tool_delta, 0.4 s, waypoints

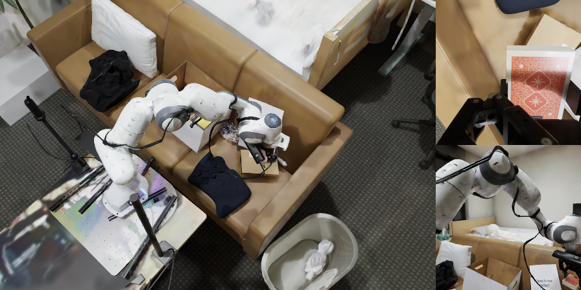R 226 1604 779, 3 100 3, -43 -2 90, 66. Camera 1993, 0 89 46, 100 0 0

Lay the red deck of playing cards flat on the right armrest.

R485335511499497453460
